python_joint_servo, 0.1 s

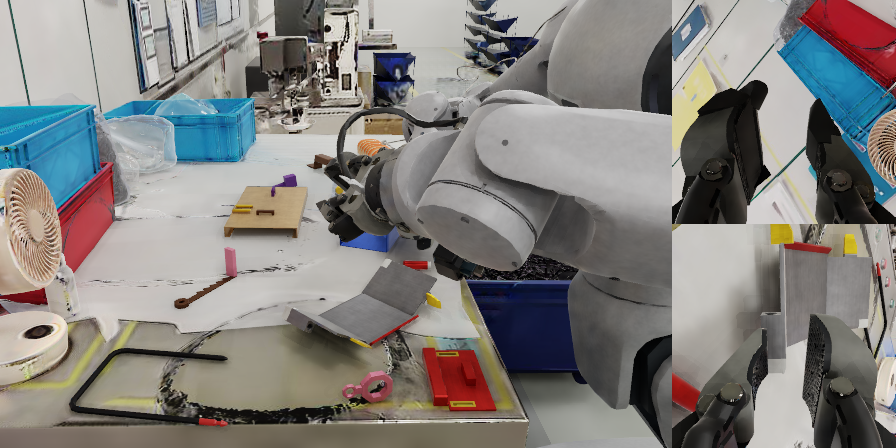R joints -50 -40 34 -126 -110 -40 -1, 312 32 66, 19 86 -48, 44 36 82, 20. L joints 70 -17 -79 -108 149 15 47, 437 222 197, 42 -84 -35, 52 54 -67, 20. Camera 447 791 400, -2 -93 -38, -100 2 0
right.servo_j([-0.874, -0.705, 0.600, -2.206, -1.914, -0.705, -0.018])
right.gripper.move(0.020)
left.servo_j([1.219, -0.293, -1.383, -1.883, 2.607, 0.256, 0.821])
left.gripper.move(0.020)

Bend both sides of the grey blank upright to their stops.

right.servo_j([-0.835, -0.705, 0.553, -2.197, -1.916, -0.693, -0.020])
right.gripper.move(0.019)
left.gripper.move(0.019)
